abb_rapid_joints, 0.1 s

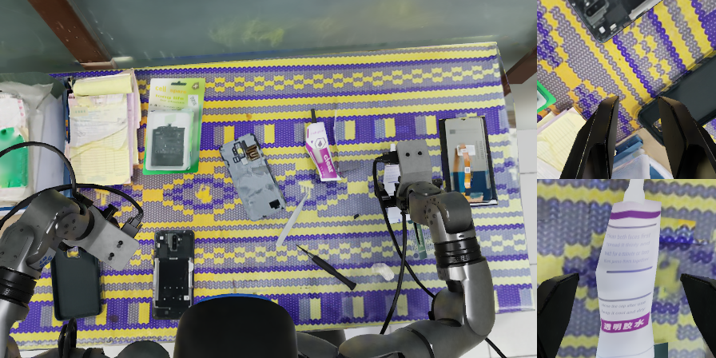R joints -30 -57 8 4 74 71 -16, 285 -270 25, 40 1 -92, 7 -100 1, 71. L joints -86 103 -81 -14 -14 -18 -78, 203 233 120, -8 -11 -99, -81 59 0, 28. Camera 109 -22 937, 21 -1 -98, -4 -100 0
T_ROB_R: MoveAbsJ [-30.2,-56.7,8.0,4.3,73.9,71.0,-16.4], vmax, fine, tool0;
T_ROB_R: g_MoveTo 71.3;
T_ROB_L: MoveAbsJ [-86.1,102.9,-81.3,-13.6,-14.1,-17.7,-77.7], vmax, fine, tool0;
T_ROB_L: g_MoveTo 28.2;

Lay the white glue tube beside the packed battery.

T_ROB_R: MoveAbsJ [-30.2,-56.1,9.5,5.2,72.8,69.7,-15.5], vmax, fine, tool0;
T_ROB_R: g_MoveTo 65.4;
T_ROB_L: g_MoveTo 29.5;
